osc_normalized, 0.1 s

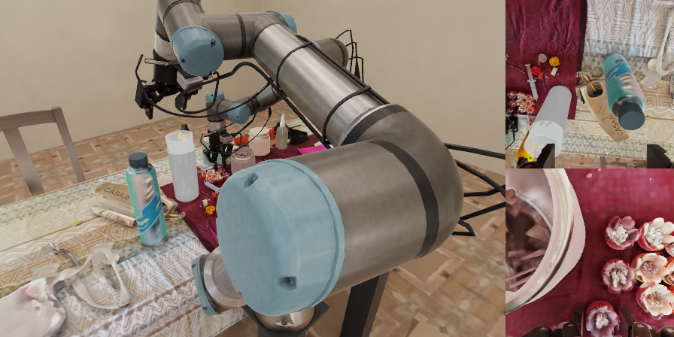R 661 -25 21, -1 0 -100, 8 100 0, 39. L 371 314 425, 47 -1 -88, -3 100 -2, 87. Camera -324 626 688, 66 -56 -50, -65 -76 0

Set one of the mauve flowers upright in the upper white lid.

[-0.001, -0.001, 0.025, 0.000, 0.000, 0.000, 1.00, 0.000, 0.000, 0.000, 0.000, 0.000, 0.000, -1.00]
